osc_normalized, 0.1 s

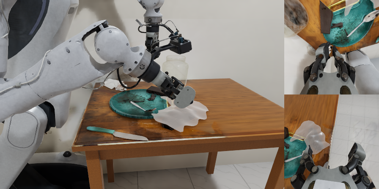R 450 -246 161, 80 12 -59, 15 -99 0, 121. L 418 124 194, 0 0 -100, -45 -89 0, 6. Camera 282 -727 364, 10 92 -38, 99 -11 0

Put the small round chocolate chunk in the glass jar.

[0.000, 0.000, 0.000, 0.000, 0.000, 0.000, -1.00, 0.019, 0.023, 0.000, 0.002, 0.010, 0.014, 0.95]
